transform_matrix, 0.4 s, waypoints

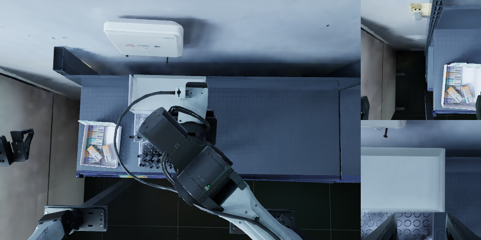R 331 -66 298, 57 -2 -82, 0 -100 3, 45. L 276 355 301, 46 1 -89, 1 -100 0, 98. Camera 266 -53 900, 8 2 -100, 1 -100 -2
right matrix: 0.825 0.000 0.565 0.331 0.015 -1.000 -0.021 -0.066 0.565 0.026 -0.824 0.298; gripper: 0.045
left matrix: 0.886 0.010 0.464 0.276 0.007 -1.000 0.008 0.355 0.464 -0.004 -0.886 0.301; gripper: 0.098

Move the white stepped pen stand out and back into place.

right matrix: 0.831 -0.004 0.556 0.354 0.005 -1.000 -0.015 -0.090 0.556 0.016 -0.831 0.282; gripper: 0.046
left matrix: 0.885 0.010 0.465 0.276 0.007 -1.000 0.008 0.355 0.465 -0.004 -0.885 0.301
